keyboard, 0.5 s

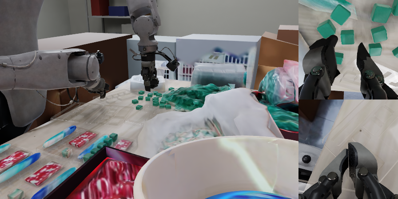R -189 309 938, 7 57 82, 100 0 -9, 0. L -1 312 1001, 4 100 -1, -29 0 -96, 23. Camera 352, 0 34 94, 100 1 0

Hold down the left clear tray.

R> a1 f4 w4 L> a1 f2 i1 q1 j2 x1
